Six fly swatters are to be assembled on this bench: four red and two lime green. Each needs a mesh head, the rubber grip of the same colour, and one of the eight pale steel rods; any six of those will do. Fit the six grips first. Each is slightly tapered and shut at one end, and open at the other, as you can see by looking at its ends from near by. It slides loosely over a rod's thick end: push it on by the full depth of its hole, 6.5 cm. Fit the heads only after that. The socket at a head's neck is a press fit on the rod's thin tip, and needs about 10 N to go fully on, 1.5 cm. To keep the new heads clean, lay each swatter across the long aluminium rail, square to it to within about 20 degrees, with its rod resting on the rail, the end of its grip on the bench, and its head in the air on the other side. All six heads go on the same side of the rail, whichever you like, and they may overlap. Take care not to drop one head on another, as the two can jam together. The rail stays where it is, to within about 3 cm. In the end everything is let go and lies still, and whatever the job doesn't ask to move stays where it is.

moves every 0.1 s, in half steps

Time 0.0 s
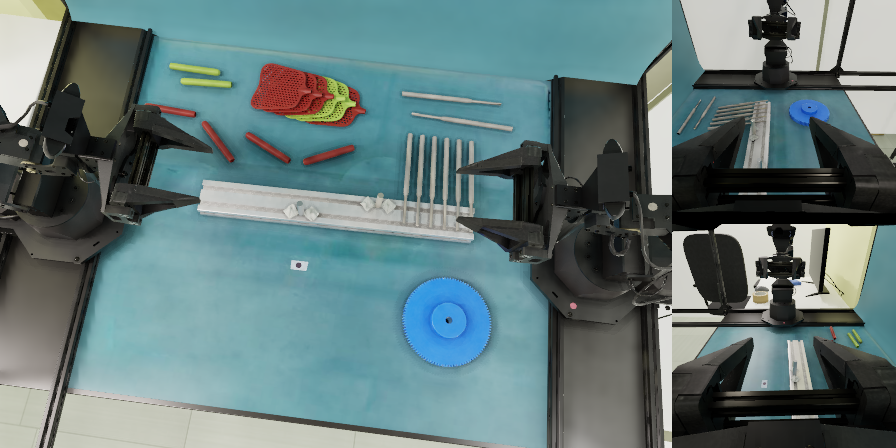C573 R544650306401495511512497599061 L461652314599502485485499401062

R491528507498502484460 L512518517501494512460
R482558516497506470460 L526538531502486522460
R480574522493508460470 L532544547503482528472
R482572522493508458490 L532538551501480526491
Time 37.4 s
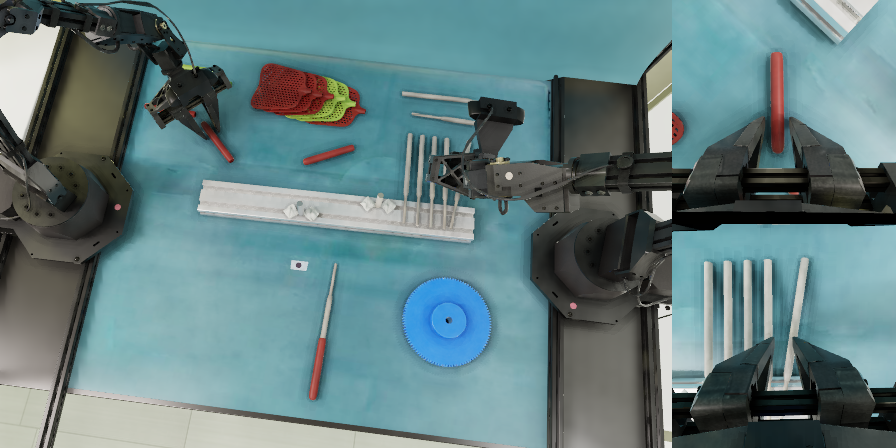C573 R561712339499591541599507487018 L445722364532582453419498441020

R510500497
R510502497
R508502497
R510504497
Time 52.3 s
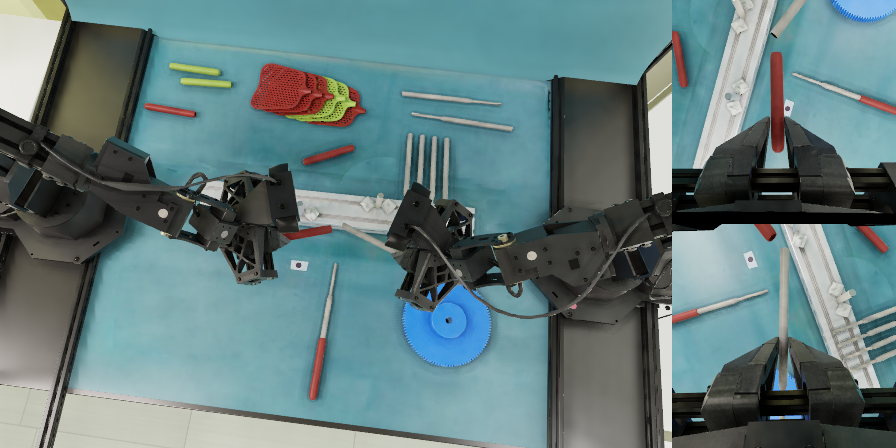C573 R526685296452584524543499590008 L485685303554584510517501401010

R495494494 L506494497
L504496498
hold
hold
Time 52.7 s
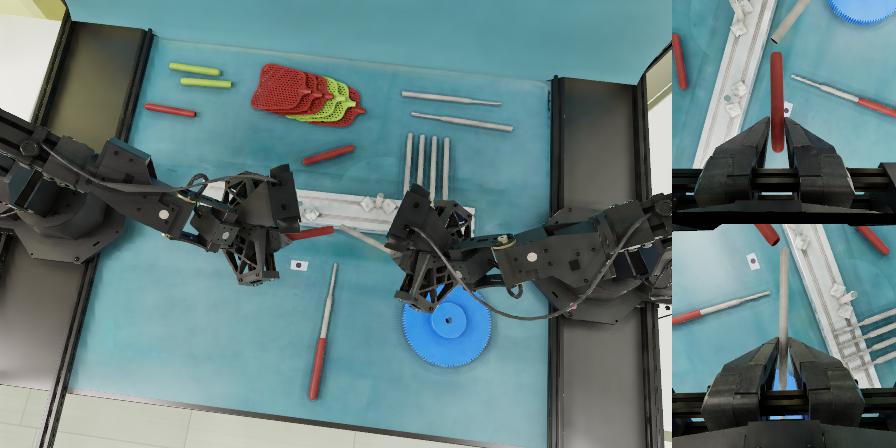C573 R526685295451584524543499590008 L486685302554584510517501401010

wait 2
R492502497498502500493
R483502494496504502493
R485502496
R492500497
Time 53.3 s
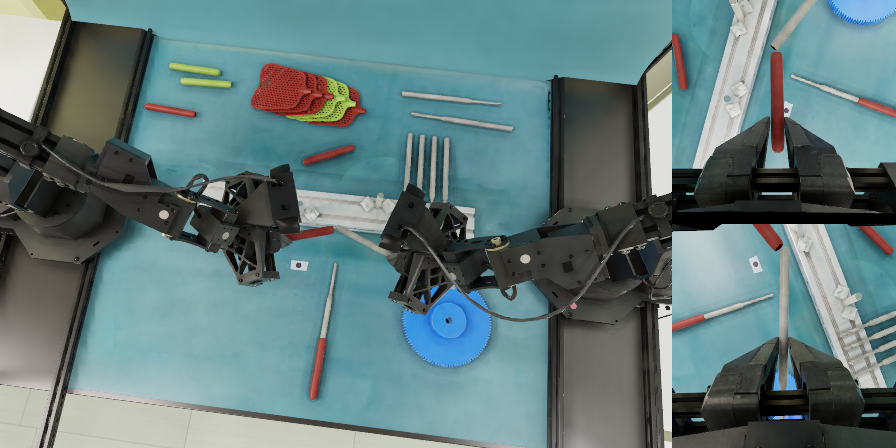C573 R524685295451584524545500589008 L486685302554584510517501401010

R496498498
hold
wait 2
R500500500506492497493
R500500500511484495493
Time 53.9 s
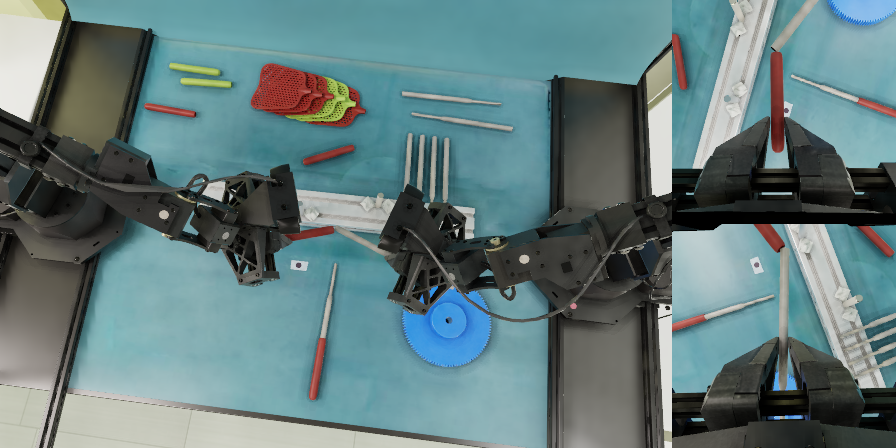C573 R524685295451584524543499590008 L486685302554584510517501401010

R500500500511482495493
R500500500509484495493
R498498500506488497493
R498498500504494500493
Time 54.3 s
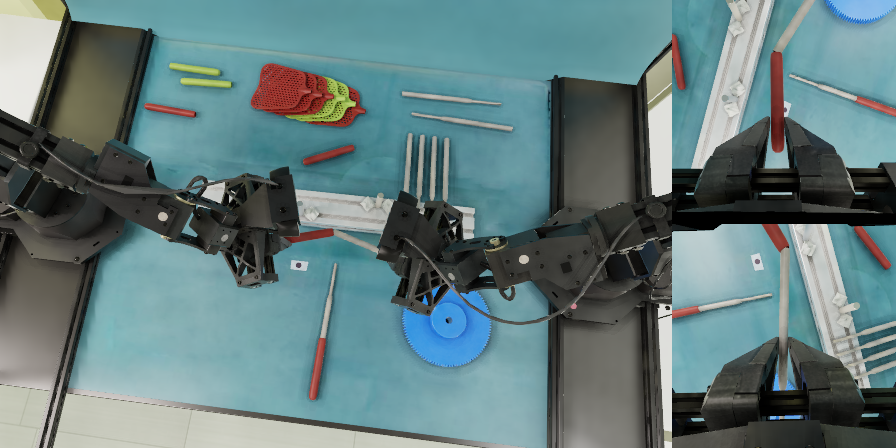C573 R524685295452584524535493593008 L486685301554584509516501401010

R498498502502492500493 L501498508500504500491
R499498506500490500493 L501498510500508500491
R501498512498484500493 L500498518500514498491
R504498518498480502493 L499498524500518498491
